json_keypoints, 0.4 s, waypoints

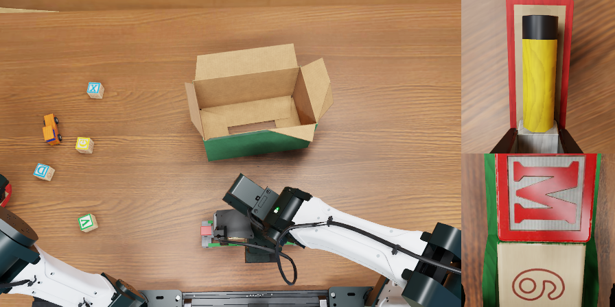R 149 1 49, 0 21 -98, 100 2 0, 85. L 229 545 87, -12 10 -99, 48 88 3, 22. Camera 37 37 882, 33 1 -94, -2 -100 -1
{"right": {"points": [149.0, -25.0, 166.0, 96.4, -0.3, 48.6, 201.2, 1.4, 48.9]}, "left": {"points": [243.3, 532.7, 205.3, 239.0, 563.3, 87.5, 219.1, 526.7, 86.0]}}

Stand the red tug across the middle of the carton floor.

{"right": {"points": [148.8, -25.2, 166.1, 96.1, -0.5, 48.8, 201.3, 1.2, 49.0]}, "left": {"points": [255.1, 430.7, 271.2, 264.0, 455.1, 153.6, 246.5, 445.5, 152.0]}}
